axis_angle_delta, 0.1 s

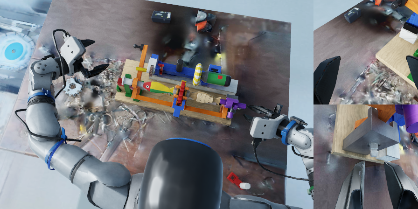R 277 -168 79, 45 69 -56, 79 -2 61, 23. L 356 277 115, 65 -65 -39, -73 -68 -8, 78. Camera -1 41 859, 31 6 -95, 19 -98 0

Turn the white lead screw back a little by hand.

right position: 0.4 -0.1 0.1; rotation: 0.09 1.00 0.01 7.0; gripper: 2.3
left position: -1.5 3.0 -1.9; rotation: -0.08 0.19 0.98 5.8; gripper: 7.9
